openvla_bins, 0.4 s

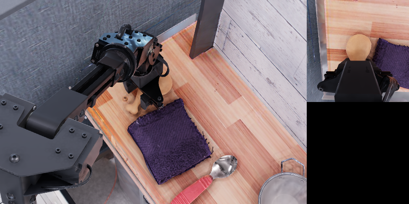R -22 -15 812, -1 40 91, 64 70 -31, 29. Camera 764, 0 -40 -92

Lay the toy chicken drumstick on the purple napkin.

128 128 128 128 128 128 0
